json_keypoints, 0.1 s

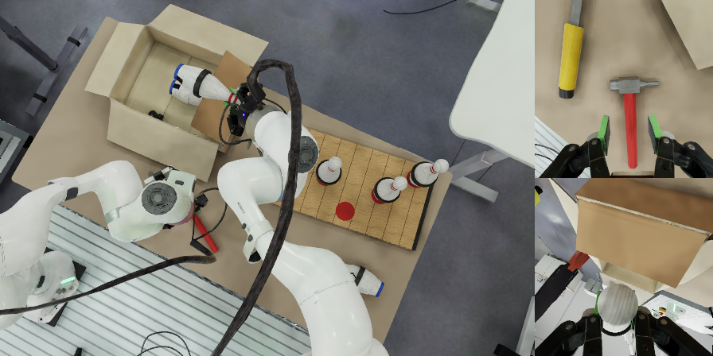R 663 65 251, 32 66 -67, -91 2 -42, 26. L 358 69 54, -1 0 -100, 86 -51 -1, 46. Camera 372 -188 1262, 15 9 -99, 44 -90 -1
{"right": {"points": [624.5, -14.3, 332.3, 684.4, 64.8, 261.0, 642.2, 65.7, 241.6]}, "left": {"points": [359.0, 69.1, 174.5, 386.8, 52.4, 54.3, 329.8, 86.5, 54.7]}}

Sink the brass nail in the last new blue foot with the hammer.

{"right": {"points": [624.6, -14.2, 332.3, 672.5, 65.2, 255.5, 654.2, 65.6, 247.2]}, "left": {"points": [360.3, 68.5, 158.0, 388.7, 51.6, 38.0, 331.4, 84.6, 38.0]}}
